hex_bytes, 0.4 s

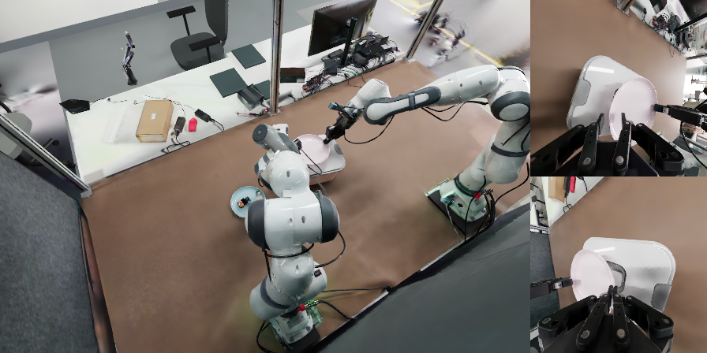R 303 1010 810, -50 84 -23, 76 55 34, 3. L 146 1007 726, 47 83 31, 69 -56 46, 36. Camera 1243, 0 86 52, 100 0 0

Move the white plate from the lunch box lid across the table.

8018007FF800800800FFB8017FC803800803803FFE
